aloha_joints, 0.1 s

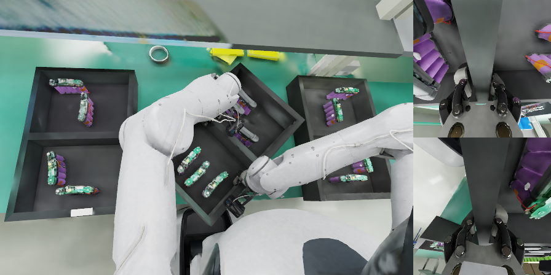R joints 12 -75 -42 -118 -33 -19 54, 218 -59 109, 1 -1 -100, 73 69 0, 25. L joints -5 -90 40 -54 67 -55 1, 473 57 104, 0 1 -100, -68 73 1, 28. Camera 159 204 927, 28 -16 -95, -5 -99 15
[-0.084, -1.571, 0.694, -0.935, 1.174, -0.957, 0.011, 0.23, 0.202, -1.316, -0.730, -2.057, -0.579, -0.333, 0.935, 0.21]

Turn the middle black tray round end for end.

[-0.134, -1.538, 0.709, -1.025, 0.858, -0.907, -0.253, 0.00, 0.273, -1.217, -0.799, -2.104, -0.764, -0.473, 0.814, 0.00]
